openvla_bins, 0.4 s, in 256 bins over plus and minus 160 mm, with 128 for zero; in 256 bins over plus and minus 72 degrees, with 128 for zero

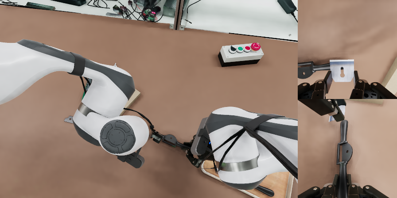R 139 179 746, -51 16 85, 44 -80 41, 20. L -6 109 747, 16 10 98, -86 -48 19, 44. Camera 771, 0 -46 -89

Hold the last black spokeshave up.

128 131 134 128 128 128 0 189 149 131 144 137 117 14
